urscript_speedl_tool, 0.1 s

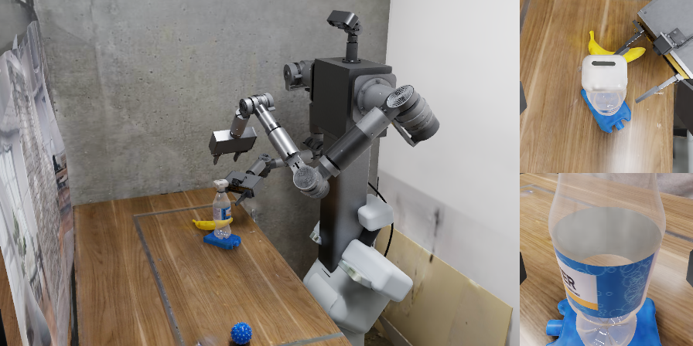R -125 825 1943, -49 30 -82, -86 0 51, 79. L -126 627 1857, -27 79 55, 90 0 44, 72. Camera 989, 0 34 94, 100 0 0

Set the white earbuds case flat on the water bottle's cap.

speedl(in_tool([0.046, 0.000, -0.137, 0.00, 0.00, 0.00]), a=5) # right
rq_move(0) # right
speedl(in_tool([0.000, 0.000, 0.000, 0.00, 0.00, 0.00]), a=5) # left
rq_move(24) # left
